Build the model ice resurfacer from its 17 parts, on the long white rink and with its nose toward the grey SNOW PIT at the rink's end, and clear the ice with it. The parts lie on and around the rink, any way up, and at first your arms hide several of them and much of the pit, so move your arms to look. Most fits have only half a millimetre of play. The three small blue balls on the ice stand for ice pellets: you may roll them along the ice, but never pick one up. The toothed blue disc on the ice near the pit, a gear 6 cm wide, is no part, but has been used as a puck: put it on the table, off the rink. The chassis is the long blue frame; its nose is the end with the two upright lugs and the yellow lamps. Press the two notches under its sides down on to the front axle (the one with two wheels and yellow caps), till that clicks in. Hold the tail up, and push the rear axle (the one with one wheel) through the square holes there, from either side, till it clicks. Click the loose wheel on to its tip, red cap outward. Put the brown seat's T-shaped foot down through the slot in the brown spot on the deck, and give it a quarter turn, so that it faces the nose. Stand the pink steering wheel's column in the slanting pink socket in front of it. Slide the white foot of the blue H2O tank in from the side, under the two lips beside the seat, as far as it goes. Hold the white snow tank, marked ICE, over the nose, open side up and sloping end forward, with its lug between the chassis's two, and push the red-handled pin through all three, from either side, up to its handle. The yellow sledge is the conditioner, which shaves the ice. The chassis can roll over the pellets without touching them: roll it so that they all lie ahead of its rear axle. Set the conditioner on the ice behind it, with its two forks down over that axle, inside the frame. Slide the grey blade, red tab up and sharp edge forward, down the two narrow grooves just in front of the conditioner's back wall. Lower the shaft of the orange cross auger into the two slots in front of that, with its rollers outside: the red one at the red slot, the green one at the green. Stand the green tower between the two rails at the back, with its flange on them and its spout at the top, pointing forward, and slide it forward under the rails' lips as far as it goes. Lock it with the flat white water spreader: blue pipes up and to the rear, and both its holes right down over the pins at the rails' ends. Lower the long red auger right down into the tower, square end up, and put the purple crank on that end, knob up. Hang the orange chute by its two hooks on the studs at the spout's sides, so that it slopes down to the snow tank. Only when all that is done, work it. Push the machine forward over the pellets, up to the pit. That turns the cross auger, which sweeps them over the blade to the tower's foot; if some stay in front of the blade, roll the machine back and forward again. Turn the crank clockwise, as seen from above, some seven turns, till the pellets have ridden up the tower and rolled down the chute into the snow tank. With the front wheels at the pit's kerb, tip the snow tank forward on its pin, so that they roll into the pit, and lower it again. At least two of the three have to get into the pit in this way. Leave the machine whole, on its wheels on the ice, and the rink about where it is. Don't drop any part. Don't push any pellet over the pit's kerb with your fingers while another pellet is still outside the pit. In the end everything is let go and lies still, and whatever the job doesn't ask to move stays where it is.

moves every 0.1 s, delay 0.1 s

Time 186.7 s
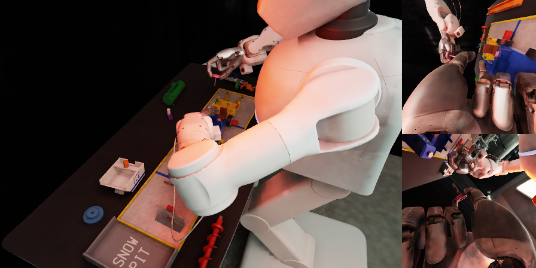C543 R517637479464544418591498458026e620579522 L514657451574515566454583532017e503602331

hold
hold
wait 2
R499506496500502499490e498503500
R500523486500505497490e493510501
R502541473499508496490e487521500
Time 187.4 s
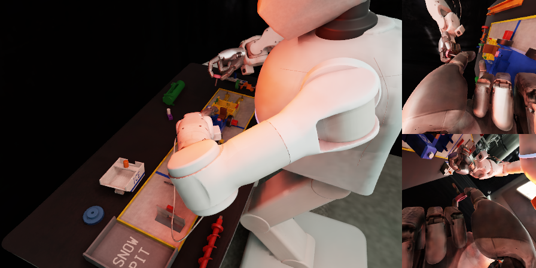C543 R517641477461545420589498455026e620581521 L514657451574515566454583532017e503602331

R506547465497511496490e487529498
R510543463495513495490e491532496
R512534469495513495490e495529494
R509521481496509497490e499519495
R504507492498503499490e500508498
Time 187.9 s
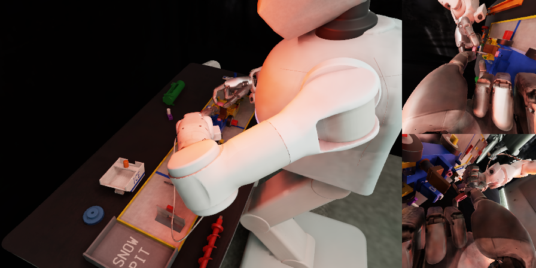C543 R522660462448543427577488438026e616593520 L514657451574515566454583532017e503602331

R501501498
hold
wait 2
R500502500
R500503501
R500503501
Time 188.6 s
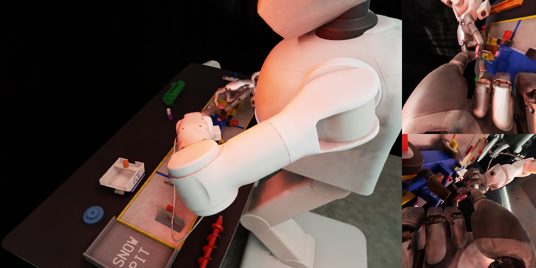C543 R522661461448543427577488438026e616595519 L514657451574515566454583532017e503602331

R499503500
R499503498
R500503498
R500503498
R499503498
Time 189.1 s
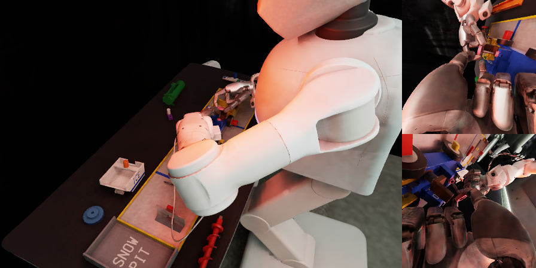C543 R522662461448543427577488438026e615596519 L514657451574515566454583532017e503602331

R499503499
R500504499e504506497
R500504498e505506497
R500504498
R499503498
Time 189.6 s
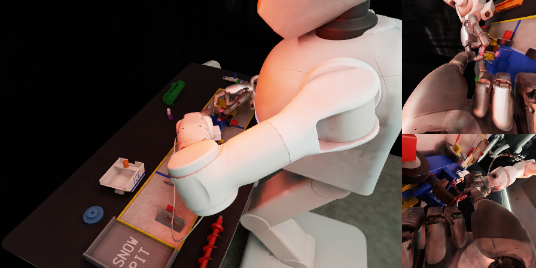C543 R521664460448543427577488438026e616598518 L514657451574515566454583532017e503602331

R500503499
R500502499
R500502499
R500502499
hold
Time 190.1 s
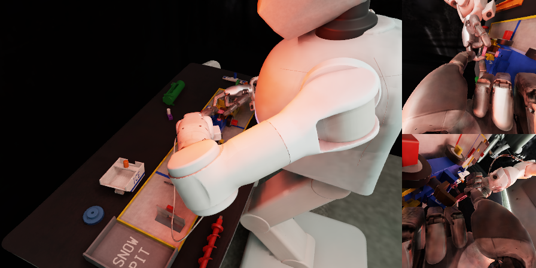C543 R521665460448543427577488438026e615599518 L514657451574515566454583532017e503602331

Re504503498
Re504503498
hold
hold
hold
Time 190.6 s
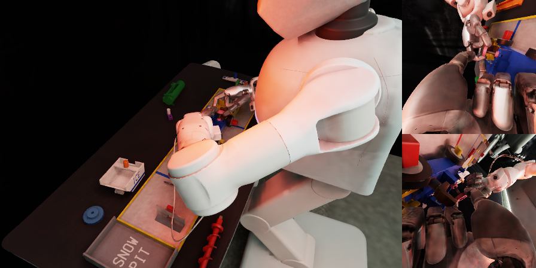C543 R521665460448543427577488438026e616600518 L514657451574515566454583532017e503602331

hold
hold
hold
R500500500500500500517
R500501500500500500517
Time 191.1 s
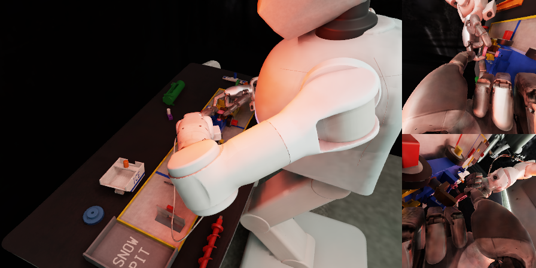C543 R521665460448543427577488438026e616600517 L514657451574515566454583532017e503602331

R500500500500500500515
hold
hold
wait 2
R503498505
R506495509
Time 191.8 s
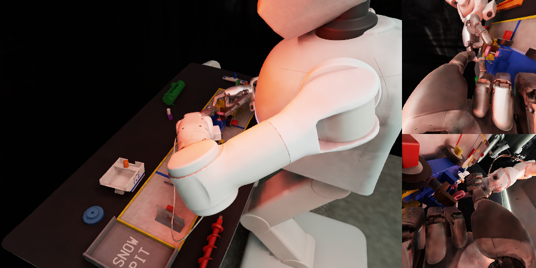C543 R522665460448543427577488438039e617599518 L514657451574515566454583532017e503602331

R507494510
R505496507
R505496507
R507495509
R507495509
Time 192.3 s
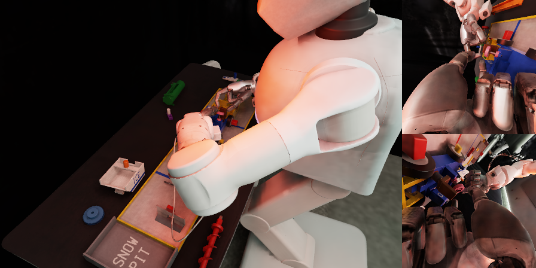C543 R525662465448543427577488438039e620595519 L514657451574515566454583532017e503602331

R505495507
R505494505 L500500500500500500517
R505494503 L500500500500500500517
R505494502 L500500500500500500508
R505495502
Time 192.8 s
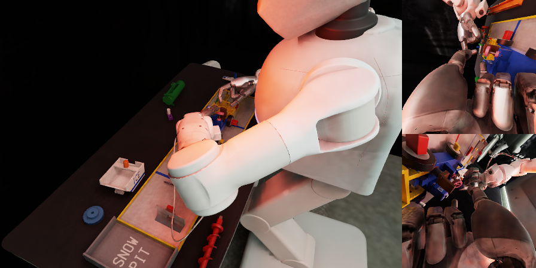C543 R528659467448543427577488438039e622591519 L514657451574515566454583532033e503602331

R504495502
R503495502
R503496502
R503497501
R503497501
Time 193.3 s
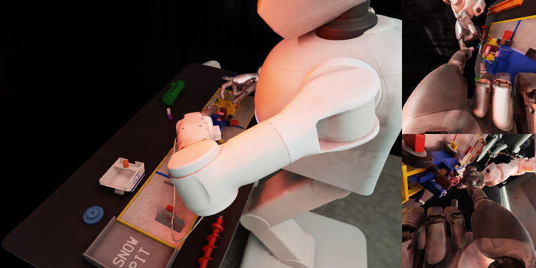C543 R529657468448543427577488438039e624588520 L514657451574515566454583532033e503602331

R502497501
R502497501
R502497501
R502497501
R502497501
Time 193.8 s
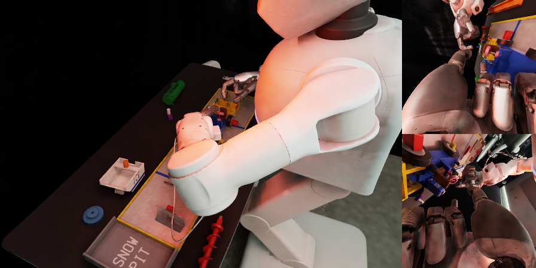C543 R530656469448543427577488438039e625586520 L514657451574515566454583532033e503602331

R502497501
R502497501
R503498501
R503498501
R502497501
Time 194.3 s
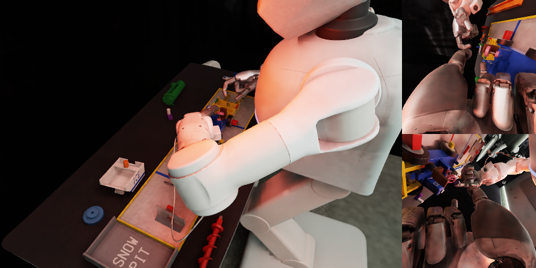C543 R532654470448543427577488438039e625584520 L514657451574515566454583532033e503602331

R501498500
hold
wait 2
L496501497500500502500e500498499
L484505489499500507500e499491494
L470509476498499514500e499483487
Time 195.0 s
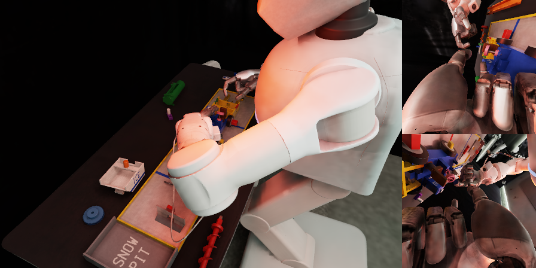C543 R532654470448543427577488438039e626583520 L511658449573519566450581532033e503599329

L456511463497499521500e500476480
L446510451496499525500e503471474
L439506439495499528500e507468469
L438501429494500529500e512467466
L442496422494502529500e518469463
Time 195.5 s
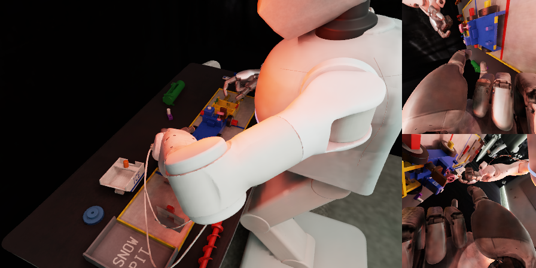C543 R532654470448543427577488438039e626583520 L483663420555556562418551526033e507586315

L451494417494503528500e524473462
L462493415494503525500e529478462
L476494420494504522500e533486464
L489498427495506518500e535495467
L501503437496507514500e535502471
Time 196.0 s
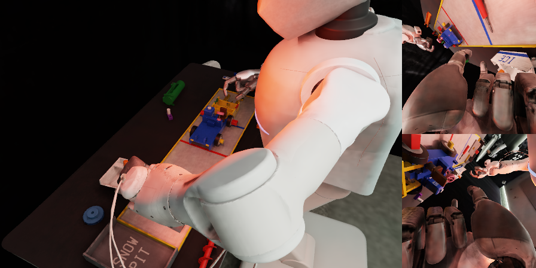C543 R532654470448543427577488438039e626583520 L466661376529582550406514531033e521576297

L510507449497507511500e533507476
L516510462499507508500e529511481
L518512474500507506500e524513486
L517511484500506505500e519513490
L514509491500505503500e514511494
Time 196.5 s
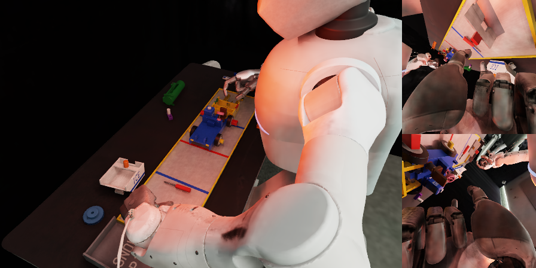C543 R532654470448543427577488438039e626583520 L475667357522587544410501544033e534580288

L509505496501503501500e506505498
L503502498e502501499
hold
hold
hold
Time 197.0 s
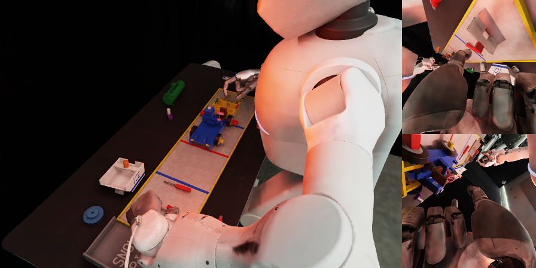C543 R532654470448543427577488438039e626583520 L477668356523587544411500546033e537583287

hold
L501505502
L502511505
L503513505
L504512505
L503511505
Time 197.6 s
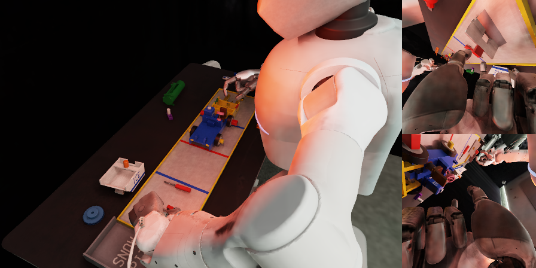C543 R532654470448543427577488438039e626583520 L478672358523587544411499546033e530578290

L503512505
L502509503
L501504501499500500465
L500501500500500500465
L500500500500501500481
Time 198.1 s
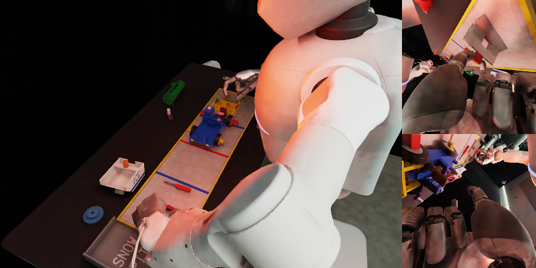C543 R532654470448543427577488438039e626583520 L479676359523587544411500546021e525577293

L500500500500500500481
L501500500500500500481
L500485500
L500470500
L493463513
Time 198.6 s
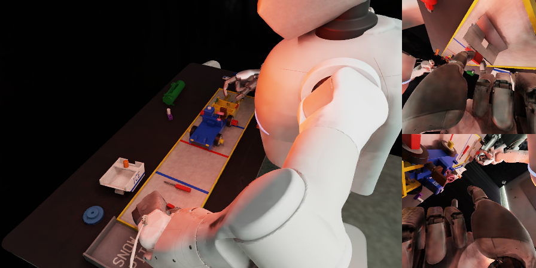C543 R532654470448543427577488438039e626583520 L479670359524587543412501547021e529577291

L486461528
L485461530
L486461530
L486462529
L487462529e486485509
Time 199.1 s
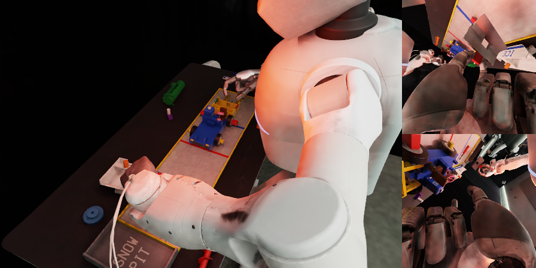C543 R532654470448543427577488438039e626583520 L471649374523587544411500546021e532576289

L493478517e494495504
L499496504
hold
hold
hold
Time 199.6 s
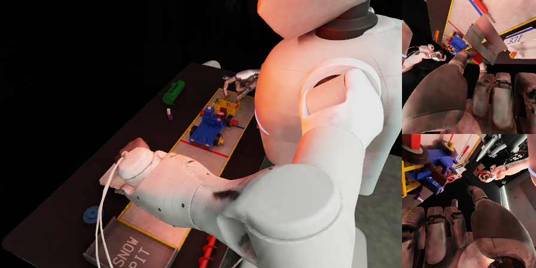C543 R532654470448543427577488438039e626583520 L470644379523587544412500547021e528573291

hold
L497500499499500500490e498499501
L490502497496500502490e494495505
L483505497493500503490e487491510
L475506499491501505490e480489516
L470507505490502506490e474489522
L467508515489503506490e469493529
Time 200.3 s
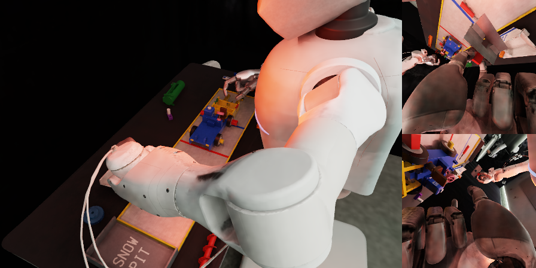C543 R532654470448543427577488438039e626583520 L460645378518592534412500547021e522570297

L468511528490505506490e465499535
L473514543493507506490e464506542
L480518558496507505490e465514547
L489522572500507503490e468524551
L501526580503506500490e474533552
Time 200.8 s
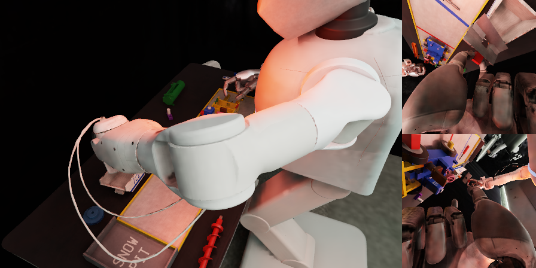C543 R532654470448543427577488438039e626583520 L445652400509597521417496556021e505573317

L513528583505505498490e482539552
L522530582507503495490e490543550
L528529576508501493490e497544546
L532527567508500491490e504542541
L532524555508499491490e508537534
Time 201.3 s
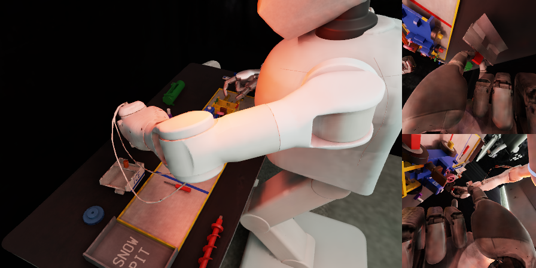C543 R532654470448543427577488438039e626583520 L454666442518593532420495559021e498594343

L529521543506498492490e510531527
L522515530504498493490e509523519
L514509516502499496490e506513511
L505504506e502504504
hold
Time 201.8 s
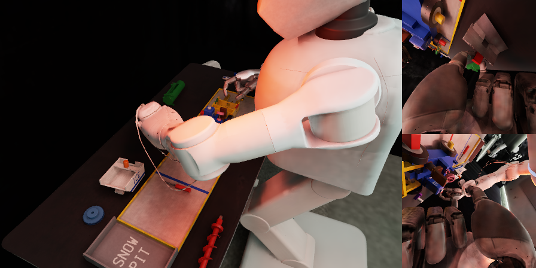C543 R532654470448543427577488438039e626583520 L464674460527587540418499557021e502607354

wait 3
L501501500
L501503500
L500503500
L500503500
L500503500
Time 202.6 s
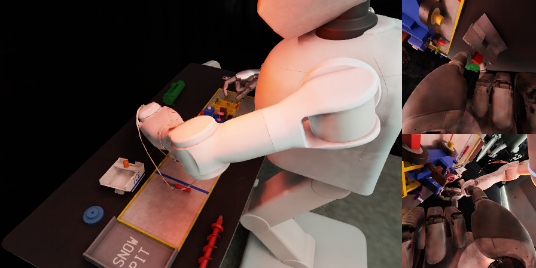C543 R532654470448543427577488438039e626583520 L464675460527587540417499556021e502607355

L500502500
L500503500
L501504500
L501502500
hold
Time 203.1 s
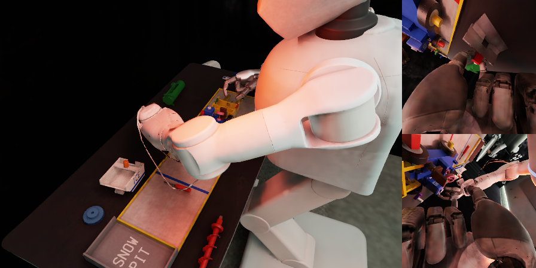C543 R532654470448543427577488438039e626583520 L465677460527587541418499557021e502608356

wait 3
L500501499500500500515
L500501500500500500515
L500501500500500500513
hold
hold
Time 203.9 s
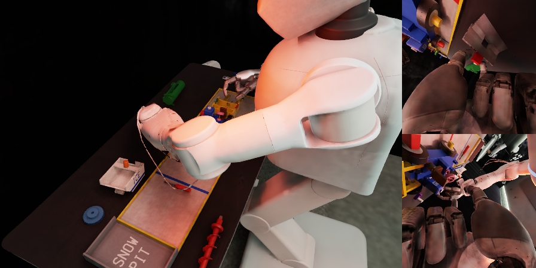C543 R532654470448543427577488438039e626583520 L465677460527587541418499557031e502607355

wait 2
L498494497
L497489495
L495488494
L495488494
L495488494
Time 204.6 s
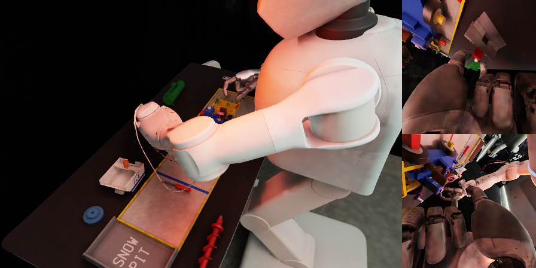C543 R532654470448543427577488438039e626583520 L463673458527587540418499557031e501606353

L495487497
L495487500
L496487502
L496487502
L496488501
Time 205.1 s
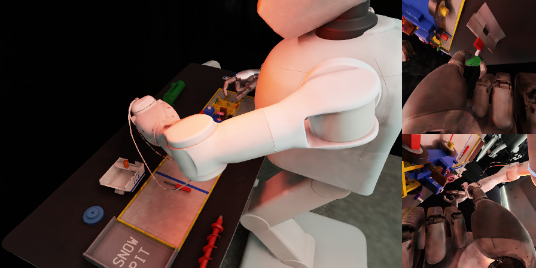C543 R532654470448543427577488438039e626582520 L461665457527587540418499557031e500602351

L496490501
R495485512 L493480502
R489470523 L490469504
R493480516 L493480502
R499495504 L498495500
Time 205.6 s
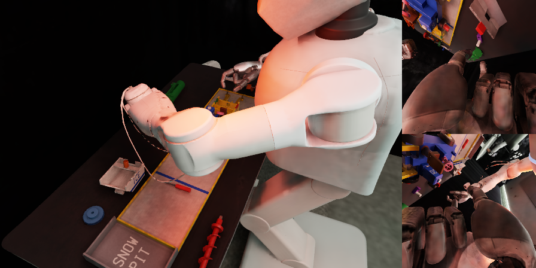C543 R529646475448543427577488438039e627579520 L458655459527587541418499557031e499598351

hold
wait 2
R496503499501499499500e498504500
R487510498502497499500e492514502
R474517496503495499500e483527502
R460523493506494499500e474538501
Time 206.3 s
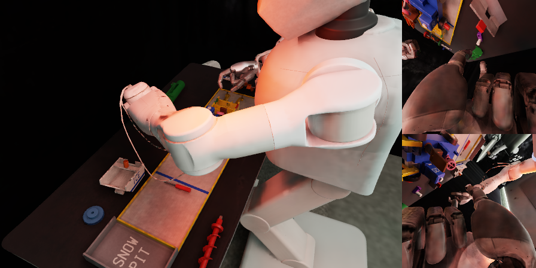C543 R524651475452547426580488441039e623584519 L458655458527587541418499557031e498598351

R448526491508494498500e466544498
R439527489510495497500e458547493
R433525487512496497500e452546488
R432521487512498497500e449541482
R434517486512500497500e449535478
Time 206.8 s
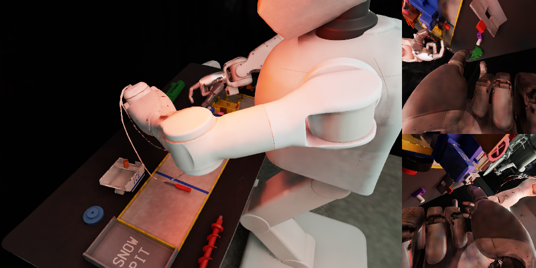C543 R491665470461564434584495445039e603605515 L458655458527587541418499557031e498598351

R440512486511501496500e452528476
R451507487509502496500e459520477
R464504489507502497500e469513481
R478502493504501499500e482507488
R491500497e493503495
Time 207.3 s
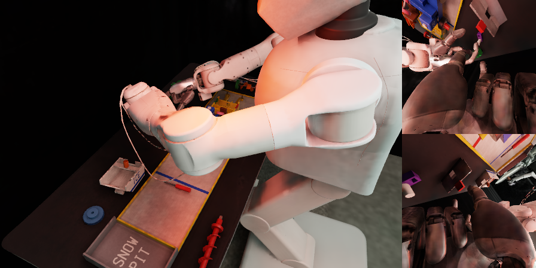C543 R469670465463576446582499443039e584616506 L458655458527587541418499557031e498598351

hold
hold
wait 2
R498504497
R497509493
R497509493500501500500
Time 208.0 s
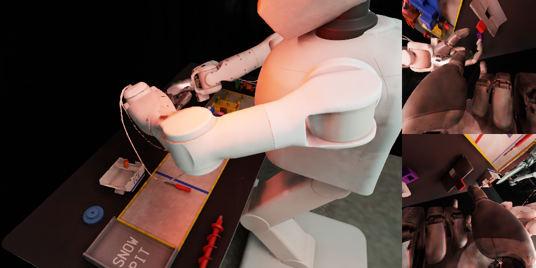C543 R467671464463576447582500442039e582617504 L458655458527587541418499557031e498598351

R497509493
R497511492
R497508493
R498506495499500499500
R498507495
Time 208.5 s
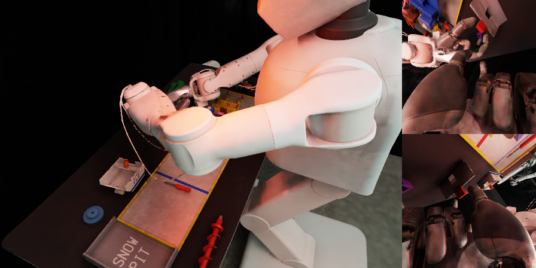C543 R466676460463576447581499441039e579620500 L458655458527587541418499557031e498598351

R499504496500500500460
R500501498500500500460
R500500500500500500483
R500500500500500500483
R500500500500500500483
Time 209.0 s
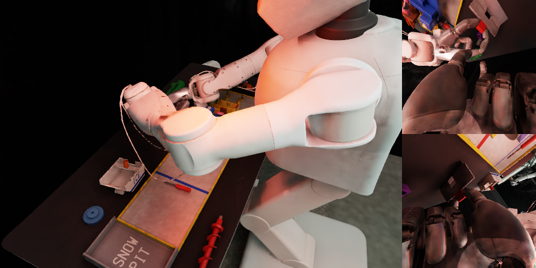C543 R465677459463576447581499441019e580619501 L458655458527587541418499557031e498598351

R500485500
R500470500
R504462515
R509462528
R510462534
R511461532
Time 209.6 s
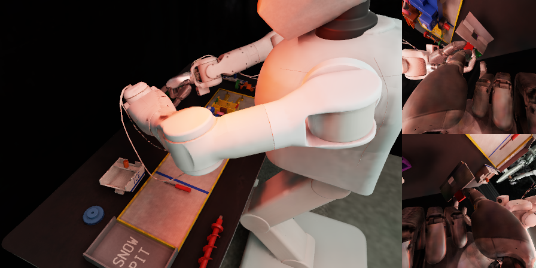C543 R469658468463576447581498442019e585612508 L458655458527587541418499557031e498598351

R511461533
R511462533
R506478518
R501494505
hold
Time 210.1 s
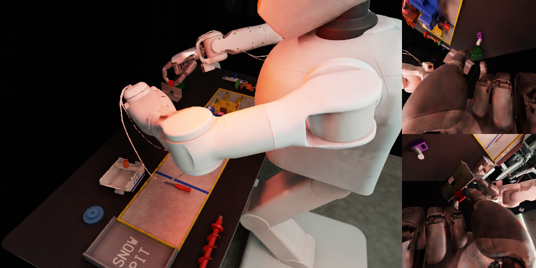C543 R473645480463576447581499441019e592604515 L458655458527587541418499557031e498598351

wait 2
R505485502
R509470504
R505479505
R501495502
hold
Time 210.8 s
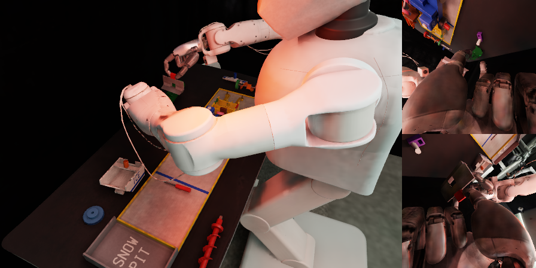C543 R475637481463576447581499442019e595601517 L458655458527587541418499557031e498598351

hold
R505504503e505498501
R518516510500499501490e516493505
R536530518500497501490e530486508
R555539525500497500490e540479509
R570541529501497499490e546472507
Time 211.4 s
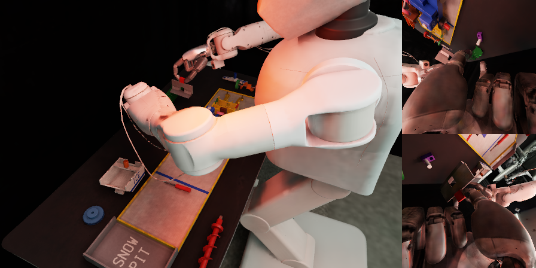C543 R490648487464575445583499445019e606595519 L458655458527587541418499557031e498598351

R579537529501496499490e546466504
R582530526501496500490e542464501
R577521522502497500490e536465498
R563512516502498499490e526471496
R538505510e515481497
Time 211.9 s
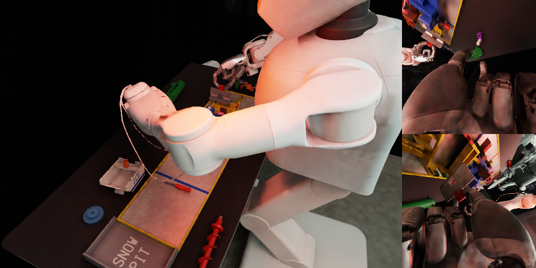C543 R529662499468577445587500450019e624580520 L458655458527587541418499557031e498598351

R514501504e505493499
R502500500
hold
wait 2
R499501500
R499503500
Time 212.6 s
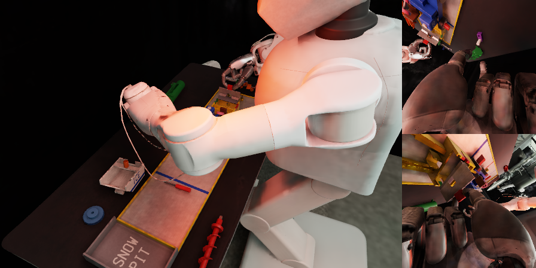C543 R533663500468577445587500450019e627577520 L458655458527587541418499557031e498598351

R499503500
R499503500
R500504500
R500504500
R500504500
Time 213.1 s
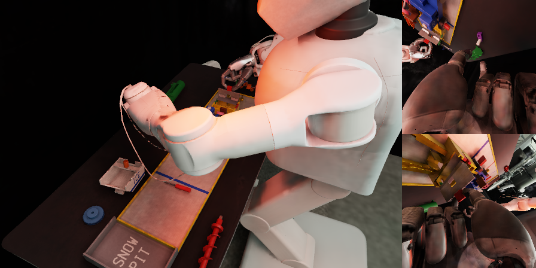C543 R533664500468577445587500450019e627578520 L458655458527587541418499557031e498598351

R500504500
R500504500
R500504500
R501505500
R502506500
